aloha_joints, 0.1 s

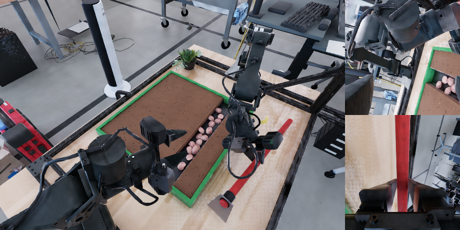R joints 16 131 106 -39 -37 26, -246 18 96, -67 17 -72, -73 -4 68, 22. L joints -18 25 27 -12 -1 71, -76 211 267, -28 -94 -18, -26 26 -93, 59. Camera -207 415 653, 40 -52 -76, -79 -61 0
[-0.316, 0.441, 0.468, -0.212, -0.018, 1.232, 0.73, 0.278, 2.286, 1.847, -0.684, -0.646, 0.459, 0.27]

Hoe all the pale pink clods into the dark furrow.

[-0.316, 0.441, 0.468, -0.212, -0.018, 1.232, 0.75, 0.279, 2.308, 1.791, -0.600, -0.647, 0.458, 0.00]
